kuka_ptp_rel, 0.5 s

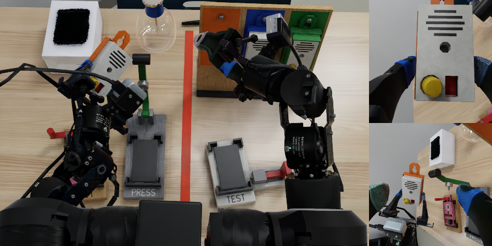R joints 19 14 -3 104 71 -28 -62, 371 -43 294, 62 69 -39, 2 -50 -86, 79. L joints -1 -33 31 110 28 11 39, 360 156 231, 97 4 -24, -17 -56 -81, 60. Camera -99 -8 1012, 42 1 -91, 2 -100 0

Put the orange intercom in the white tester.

R: PTP_REL {A1 -0.06, A2 -1.72, A3 0.77, A4 -0.23, A5 -1.82, A6 0.59, A7 -1.01}
R: GRIP(80.1)
L: PTP_REL {A1 -8.55, A2 16.01, A3 13.56, A4 -11.32, A5 20.75, A6 6.45, A7 -1.60}
L: GRIP(18.9)
